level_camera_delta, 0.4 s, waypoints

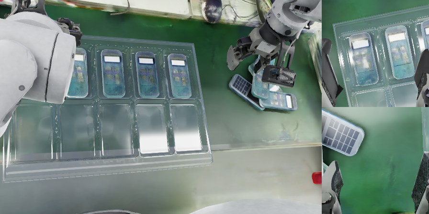R 429 598 355, -3 97 -25, -100 -1 7, 75. L -31 498 317, 4 73 68, 100 0 -6, 77. Camera 704, 31 89 33, 94 -33 0

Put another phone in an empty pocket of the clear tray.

R600510504491515499501 L500500500500500500499
